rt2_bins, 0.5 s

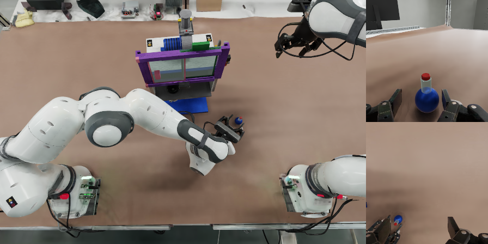R 444 -388 331, 0 0 -100, 2 -100 0, 84. L 291 -249 30, 73 -63 -27, -66 -75 -1, 62. Camera -51 23 935, 35 0 -94, 0 -100 -1

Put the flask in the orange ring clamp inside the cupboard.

0 128 128 128 128 128 128 7 128 128 128 128 128 128 73
